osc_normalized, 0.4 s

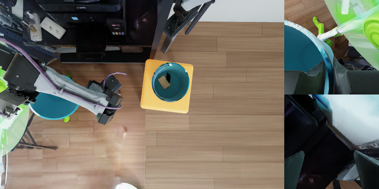R 271 -253 853, 83 1 -56, 1 -100 1, 87. L 117 456 849, 4 79 -61, 90 23 37, 11. Camera -178 173 1404, 1 -2 -100, -69 -72 1

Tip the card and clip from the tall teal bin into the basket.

[0.000, 0.000, 0.000, 0.000, 0.000, 0.000, -1.00, -0.477, 0.302, -0.049, 0.156, 0.095, 0.593, 1.00]
